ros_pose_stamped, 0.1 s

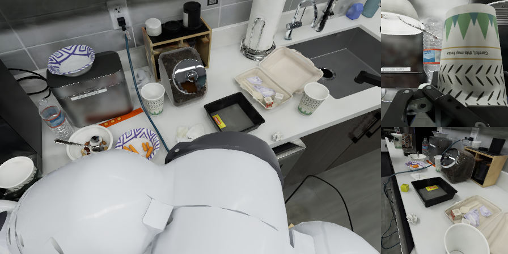R 671 246 162, 85 -37 -38, 40 92 0, 79. Camera 165 112 759, 43 -41 -80, -68 -73 0
pose: {position: {x: 0.6709, y: 0.2459, z: 0.1625}, orientation: {x: 0.169, y: 0.812, z: -0.113, w: 0.547}}
gripper: {position: 0.0793}

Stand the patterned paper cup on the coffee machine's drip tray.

pose: {position: {x: 0.7053, y: 0.3210, z: 0.1580}, orientation: {x: 0.111, y: 0.817, z: -0.076, w: 0.561}}
gripper: {position: 0.0800}
